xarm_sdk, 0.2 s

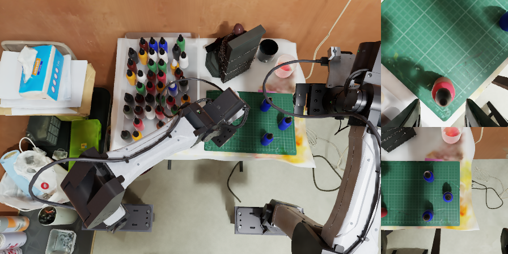R 272 -277 305, 46 -1 -89, -1 -100 0, 98. L 260 -76 118, 27 -31 -91, -74 -68 1, 39. Camera 4 7 897, 31 1 -95, 3 -100 0
right.set_servo_cartesian([271.5, -277.3, 304.9, 179.7, -27.1, -0.3])
right.set_gripper_position(850)
left.set_servo_cartesian([259.9, -75.6, 117.7, 179.4, -24.1, -47.1])
left.set_gripper_position(335)

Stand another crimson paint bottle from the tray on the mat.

left.set_servo_cartesian([275.4, -46.5, 151.3, 179.8, -23.8, -37.4])
